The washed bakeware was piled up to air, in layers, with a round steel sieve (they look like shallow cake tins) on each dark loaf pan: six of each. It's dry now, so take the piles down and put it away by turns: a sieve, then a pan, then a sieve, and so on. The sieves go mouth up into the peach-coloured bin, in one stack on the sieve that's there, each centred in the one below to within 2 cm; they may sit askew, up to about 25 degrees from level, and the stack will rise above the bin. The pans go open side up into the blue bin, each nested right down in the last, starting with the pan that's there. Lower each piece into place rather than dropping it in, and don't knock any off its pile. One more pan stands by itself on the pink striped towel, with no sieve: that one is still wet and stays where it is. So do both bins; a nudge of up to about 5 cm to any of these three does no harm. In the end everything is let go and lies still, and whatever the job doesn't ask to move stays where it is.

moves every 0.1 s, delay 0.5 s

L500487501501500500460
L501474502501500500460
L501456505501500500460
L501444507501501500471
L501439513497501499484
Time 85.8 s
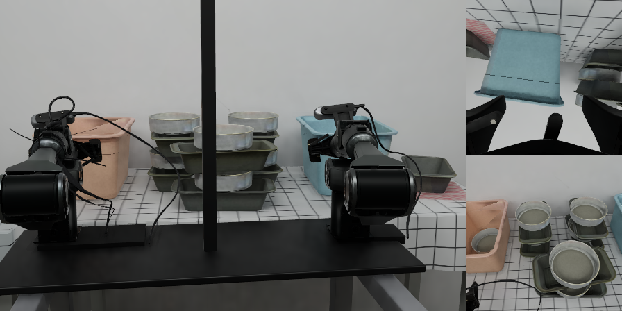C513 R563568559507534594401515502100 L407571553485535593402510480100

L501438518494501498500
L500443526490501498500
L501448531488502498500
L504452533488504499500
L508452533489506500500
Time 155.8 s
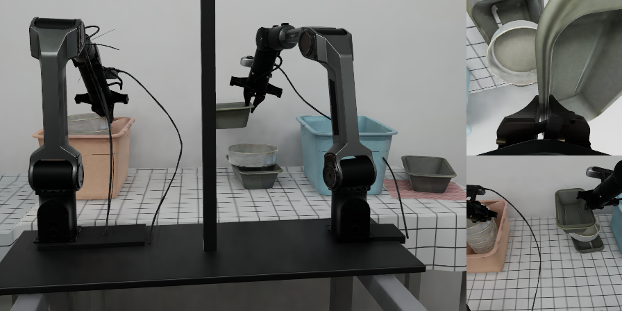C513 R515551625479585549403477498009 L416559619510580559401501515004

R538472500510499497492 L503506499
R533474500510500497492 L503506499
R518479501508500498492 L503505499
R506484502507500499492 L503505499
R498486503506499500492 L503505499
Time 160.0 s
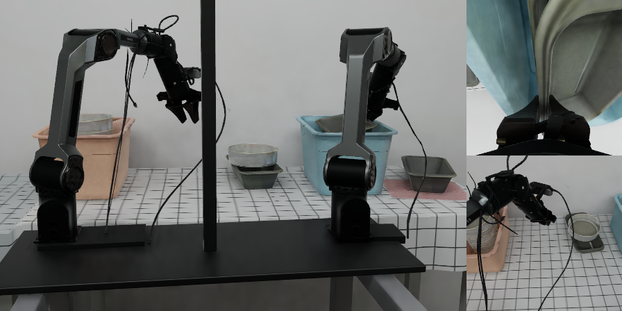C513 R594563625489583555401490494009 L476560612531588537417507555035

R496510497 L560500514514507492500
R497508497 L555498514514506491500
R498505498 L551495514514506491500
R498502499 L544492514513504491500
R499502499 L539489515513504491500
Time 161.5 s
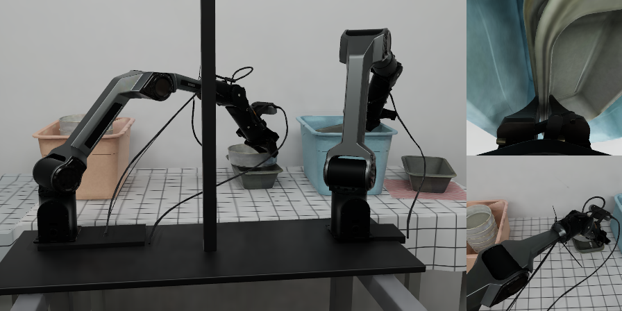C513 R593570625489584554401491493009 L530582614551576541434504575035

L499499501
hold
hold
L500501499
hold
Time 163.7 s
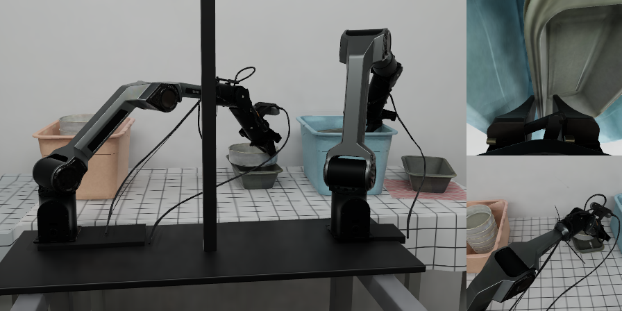C513 R593570625489584553401491493022 L531584620549576543433501575003

R500492498 L500506498
R501485496 L500505498
R502475493 L500497498500500501497
R502467491 L499488498
R495460490498499498520 L497474498501500503497
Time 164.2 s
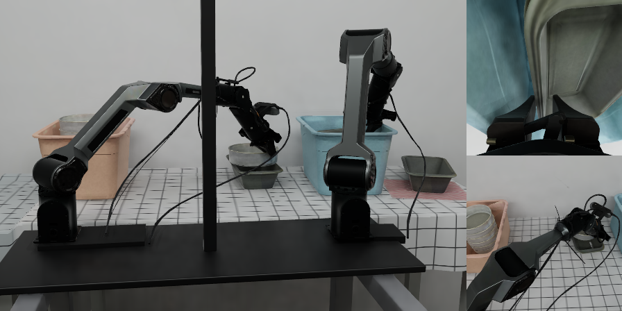C513 R593570625489584553401491493022 L531584620549575543433502574003

R489458490496498496520 L494460498502500503497
R474463492493497492509 L482446501502499503497
R461470493491495490500 L470438504502497503497
R452481496491496489500 L454437507502495503497
R451489498492496490500 L443440511501494502497
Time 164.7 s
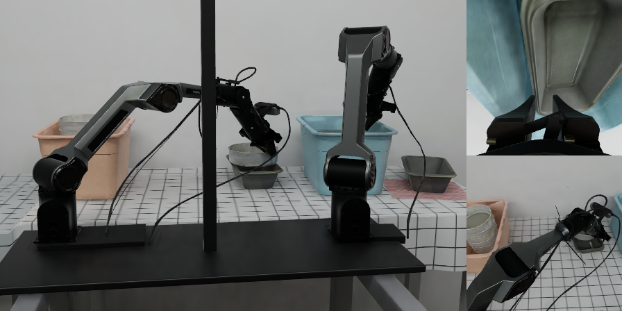C513 R592563623489584553401492492027 L531584620548576543433501574003

R451497501493498491500 L435450513501493502497
R451501503495498491500 L433459512500493503497
R452505504496500492500 L433465509500493503497
R453508505497500493500 L433467507500493502497
R454513506498501494500 L434468506501493500497
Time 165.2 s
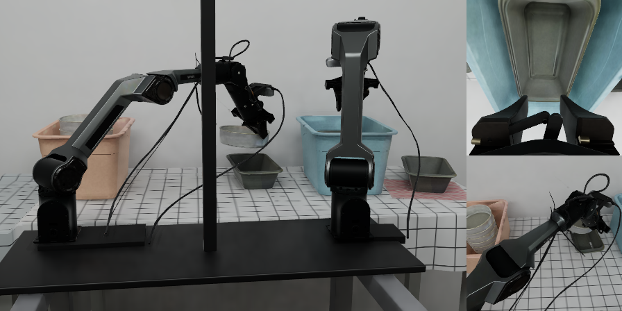C513 R578550621497589546401503486041 L522568618542580543431498572003

R454518506498502494500 L434468506502492499497
R455521507499502495500 L434469505503491498497
R456523509500502495500 L434470506504490498497
R456525510502502496500 L435470506505489497497
R456527512504502496500 L435471506505488496497
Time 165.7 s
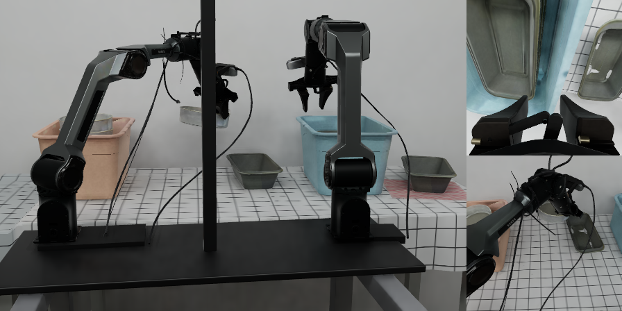C513 R555551621505591541403514482041 L494556622532583545423495564003

R457528512505502496500 L435472505505486494497
R458531511505501496500 L434473504505485493497
R460534510505501497500 L435474503505483492497
R460536510506500497500 L436475503505481491497
R462536510506499497500 L441477503505481490497
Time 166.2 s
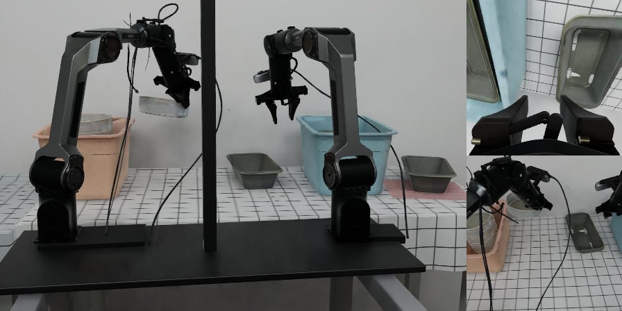C513 R532561622512590541404520482041 L464548623523583550413494550003

R464535509506498497500 L445478502505481489497
R469532508506498498500 L453480501505482489497
R472530508506498498500 L460482501504484489497
R476527507506498499500 L467483501504486490497
R478525506505498499500 L472483501504488491497
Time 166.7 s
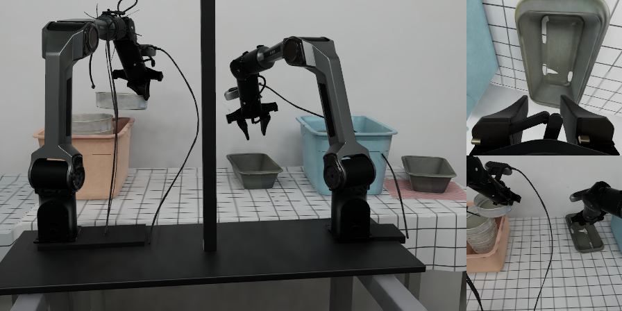C513 R513574625514586549405525484041 L436543623516580557404501526003

R487517505503499499500 L483484501505492494497
R496510504 L492485500505496496497
R501504504 L497486500504498498497
R502502504 L499487500504499498497
R502502504 L500486500504500499497
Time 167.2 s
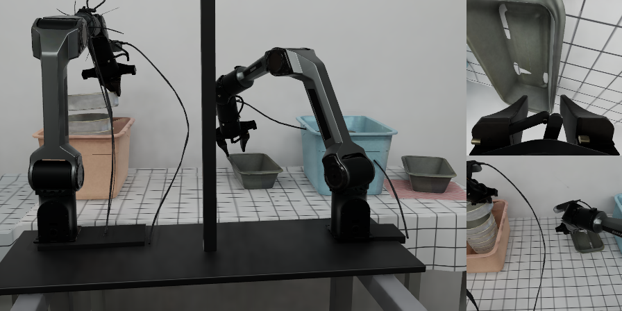C513 R501584626513582556405527483041 L420541623512578561401511506003

R502502504 L500486500504500499497
R502501503 L500488501504500499497
R501500502 L499491501
L499494502
L499497501
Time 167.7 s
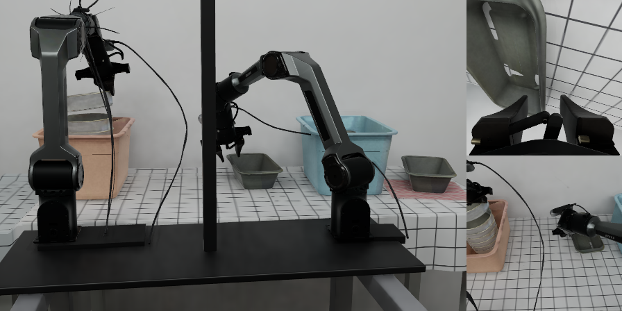C513 R498587626513581557406528482041 L417540623512577562401514501003

hold
hold
hold
hold
R503508502498500499500 L500503498499500497497
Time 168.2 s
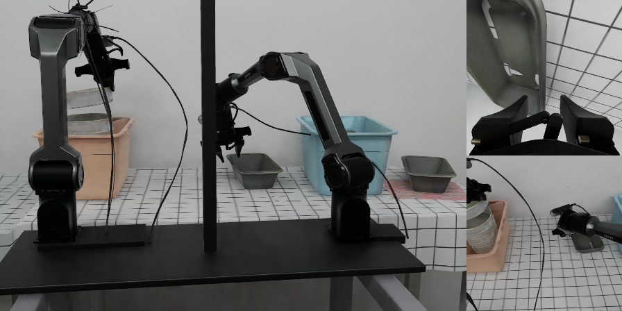C513 R498587627514581557406528482041 L417537623512575565401516500003

R505516504496500499500 L500506497499500494497
R506520505495501499500 L499509496499501492497
R507521505494501500500 L499512495499501490497
R506517504496501500486 L499511495500500491497
R505514503497501500486 L500509495500500492497
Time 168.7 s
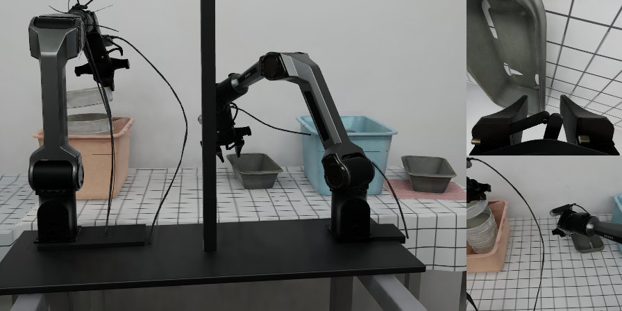C513 R498588627514581557406528482041 L417537623513575565401516501003

R503508502498500500466 L501506497500500495497
R501504501499500501472 L501505498
R500501501499500501488 L501505498
R500502499499500501491 L501505498
R500502499499500501491 L501505498
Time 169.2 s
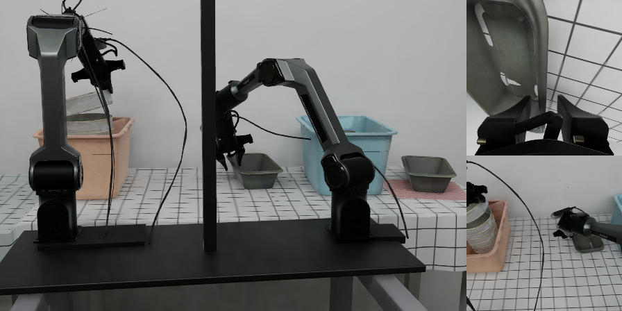C513 R500595629516583553406529482031 L417539622521572566404527501003

R500502499499500501491 L501505498
R500502499 L500504498
L500502499
hold
hold
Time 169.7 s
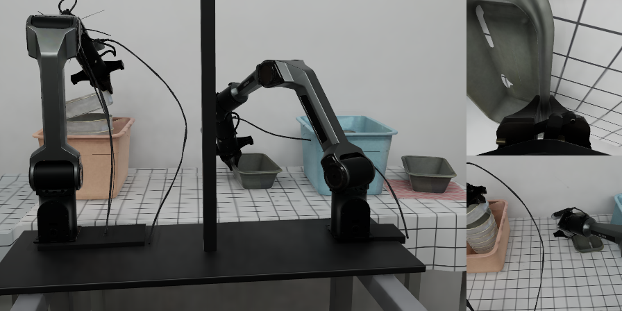C513 R501596629516584552406530481009 L417539622523571567405530501003

R500493499 L500506500
R500485499 L499511501
R500471499500501499491 L497516502498500500497
R501457498501501497491 L495517503
R507440497502501497491 L492517503498500502497
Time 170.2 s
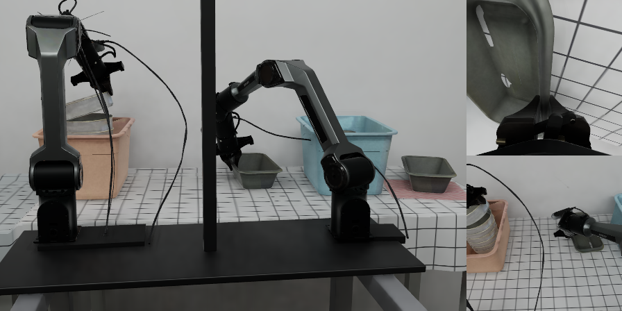C513 R501596629516584552406530481009 L417540621523571566405530501003

R512426498504501499491 L490517503498500503497
R517421496505501502491 L495511501500500508497
R521421495506501504491 L500507500501500513497
R529423494506503505491 L499508500501499517497
R532425494507503506491 L498508501502499518497
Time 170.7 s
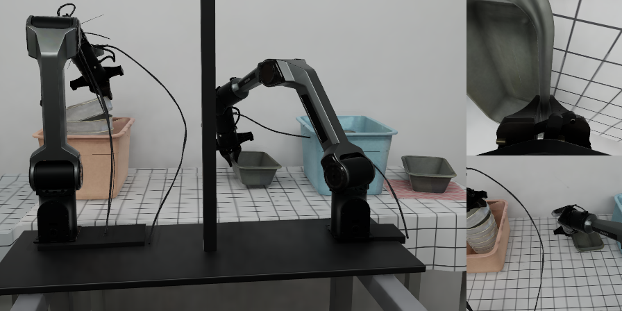C513 R501591629516585550406528482009 L416544621523572565405530501003

R533428492509503507491 L498508502502499514497
R534431492510503507491 L497508502501499511497
R532438491510502506491 L498510502500499508497
R530445491509502505491 L498512502499499507497
R526454491508501503491 L502512502499499506497
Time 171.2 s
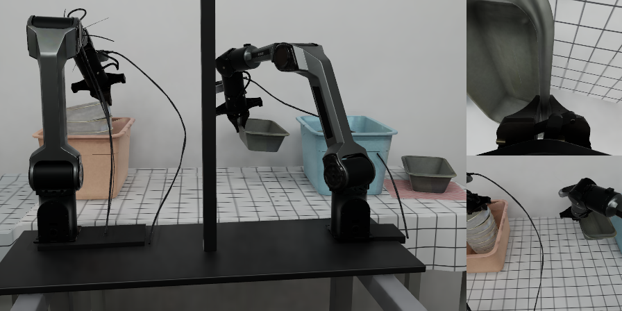C513 R507564627511584553403522486009 L416548621514575565402518502003

R523459492508501503491 L506511502499500505497
R516471494506501501491 L503506502500499503497
R510481496504500499491 L501500501501499501497
R506488498503499498491
R505490498502499498491
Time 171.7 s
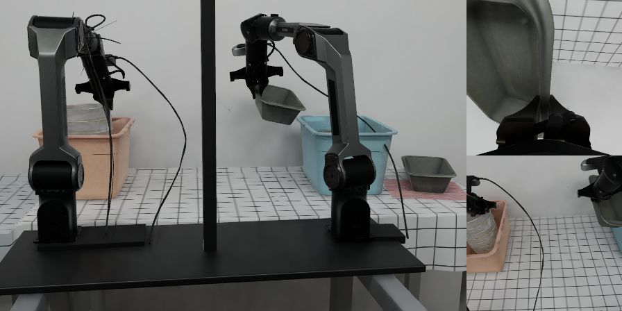C513 R518541626503579561401510492009 L416550621505575566400506501003

R505489498503499498491
R505489498503500498491
R504490499503500498491
R503493500
R501496500
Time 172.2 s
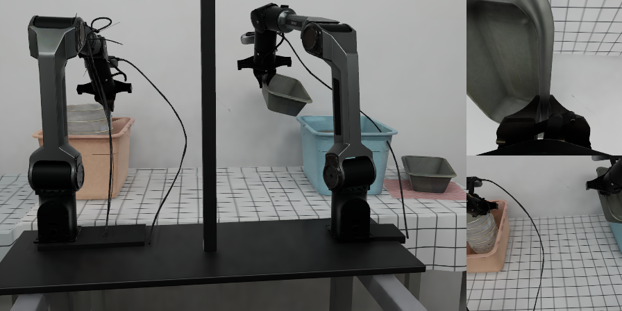C513 R522535625502577564400507494009 L417551621503575566400503500003

R500498500
hold
hold
hold
hold
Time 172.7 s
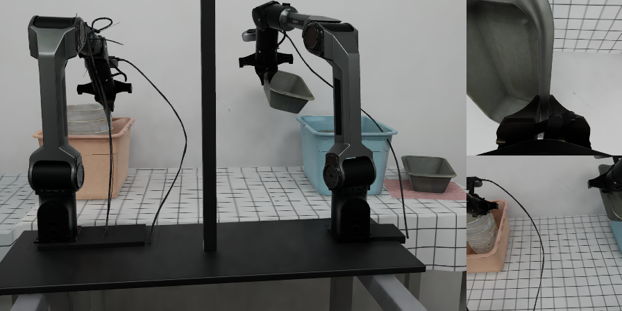C513 R523532624502576565401509494009 L417551621502575566400503500003

R512496498500499497491 L500500500500500500517
R524493496501498493491 L500500500500500500517
R540490493501497488491 L500492497499500500511
R553490492501497485491 L499484494
R563493492500497483492 L497472487
R567496492499498481491 L496464482
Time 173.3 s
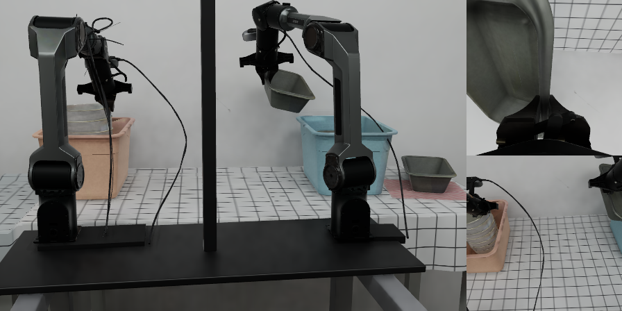C513 R524532624503575566401510493009 L417551621502575566400503500008

R564510496496499485491 L489468467501499500500
R559522499494500488492 L482476454502497499500
R544536503491502496492 L477491445503495500516
R530545506490503502491 L477504443503495499516
R516549508491504507491 L479511449504494500508
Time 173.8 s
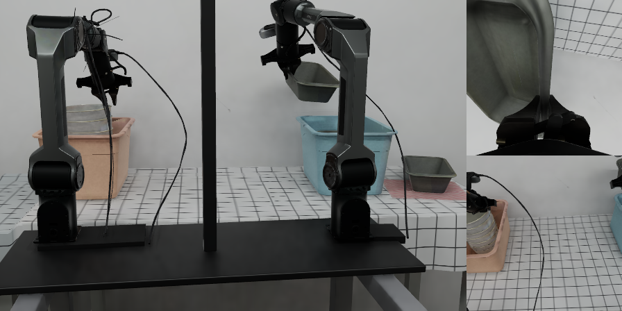C513 R545528621515573567405529490009 L417543619503575567400503501019

R509552510492504509491 L480511456506494500500
R504549509493504510491 L483509463507495501500
R502545508495504510492 L484508467507495501500
R500540507496504509491 L490506480504497501500
R500538506497503508491 L495503492
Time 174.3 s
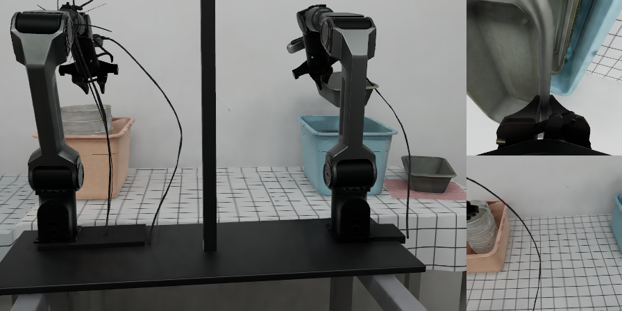C513 R563537621523577559407536489009 L411537599499571571400502496035

R500534505499502507492 L498502499
R501532504500502506492 L498502500
R501529504500501505491 L498502500
R501528503500501504492 L498502500
R501525503500501504492 L499502500
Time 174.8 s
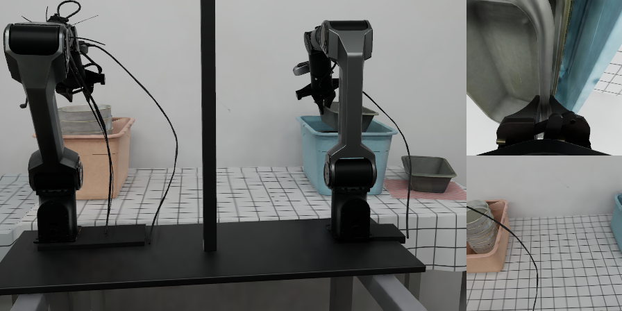C513 R565554623518584551404526491009 L406540585493564576400501490035

R500522503500501504492
R500516502500501503492
R500511502
R501508502
R501507502
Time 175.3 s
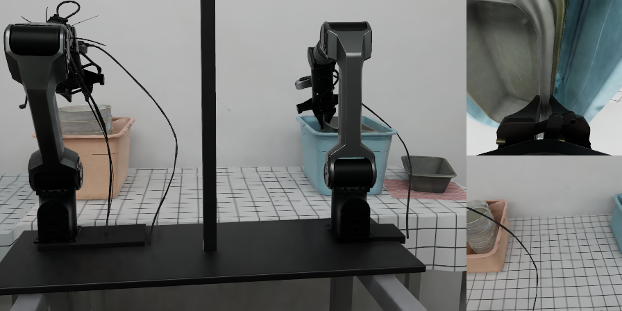C513 R565565623514586550403521491009 L405540585492564576401501490035

R501507501
R501507501
R500506501
R500504501
R500502500
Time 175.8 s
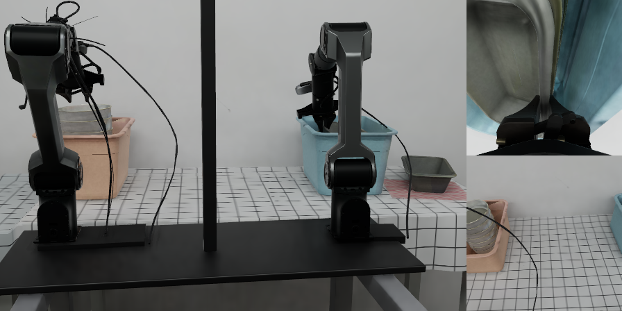C513 R565567624513585550402520491009 L405540584493564576401501490035

R500502500
R500502500
R500502500
R500502500
hold
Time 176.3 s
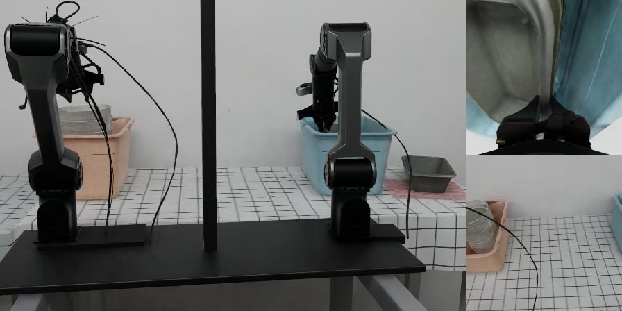C513 R566569624512586550402519492009 L405540584493564576401501490035

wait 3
R499501500500501500514
R499501500500500500513
R499501500500500500510
R500500498
R500500497
R500500498
R500499498
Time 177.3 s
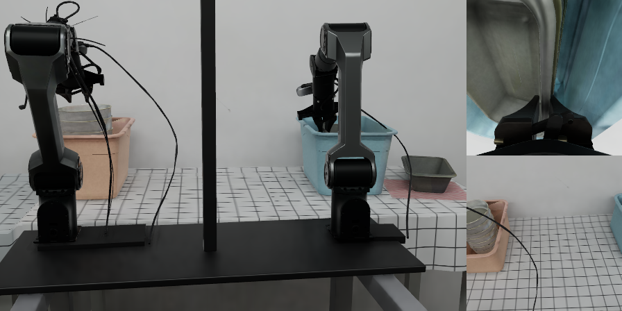C513 R566569624512586550402519492016 L405540585493564576401501490035

hold
R498491496
R497484494
R495472491
R494462491501501501500
R496455481503502503514
R498453471505503505514
R502457460509504507506
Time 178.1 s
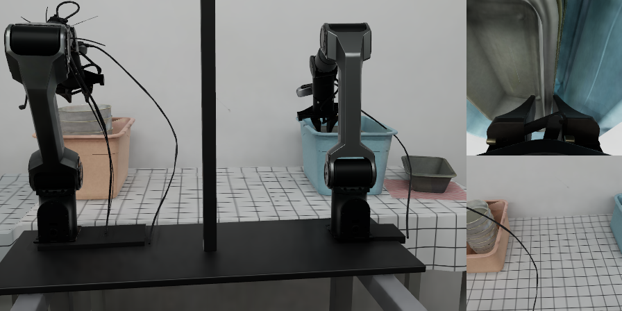C513 R566569624512586550402519492022 L405540585493564576401501490035

R508463452512506508500
R512472449514507508500
R513475452516508507500
R512479459517508505500
R511482465517507504500
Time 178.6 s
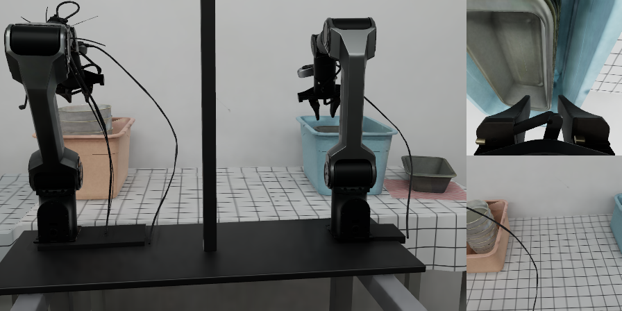C513 R565554616511584553401516495035 L405540585493564576401501490035

R509485472515506502500
R508486476514506501500
R505489487509504500500
R503493495506502500500
R501495500503501500500
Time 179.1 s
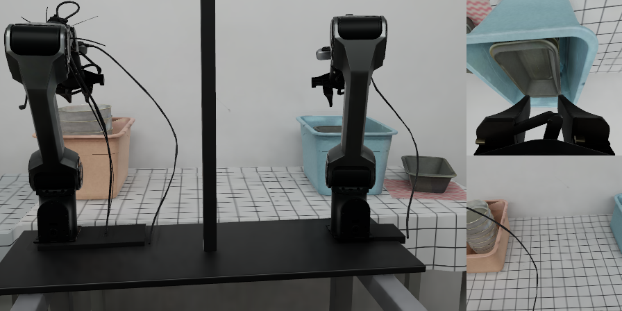C513 R571543594510573567401505510035 L405540585493564576401501490035

R501496501
R501496502
R500496502
R500496501
R500497501
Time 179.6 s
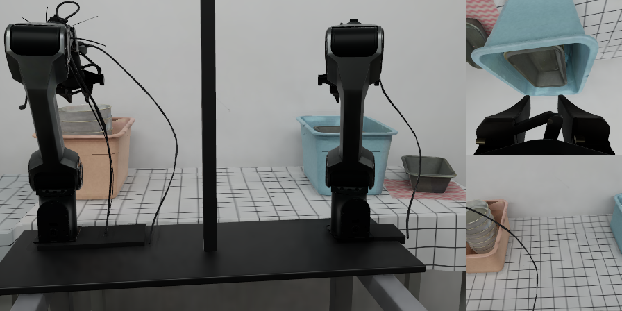C513 R573540588513566574401502515035 L405540585493564576401501490035

R500498501
hold
hold
hold
hold
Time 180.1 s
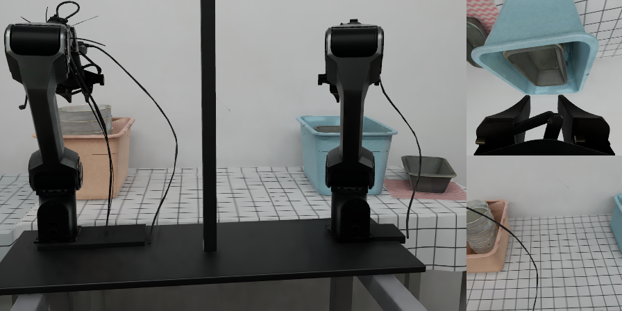C513 R573540588513565575401502515035 L405540585493564576401501490035

hold
hold
hold
hold
hold
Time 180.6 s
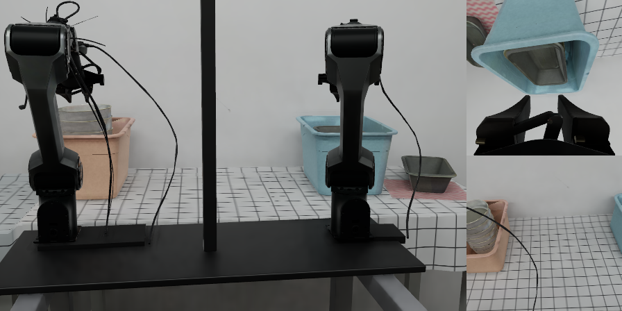C513 R573540588513565575401502515035 L405540585493564576401501490035

hold
hold
hold
hold
hold
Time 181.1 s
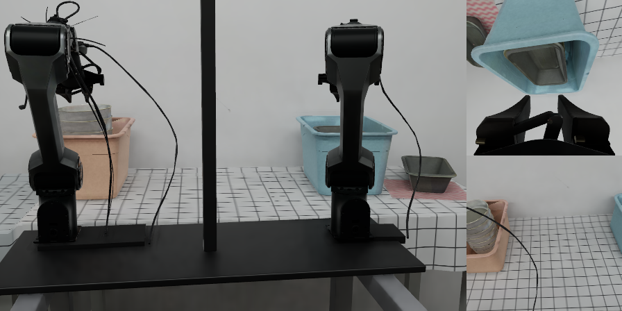C513 R573540588513565575401502515035 L405540585493564576401501490035

done
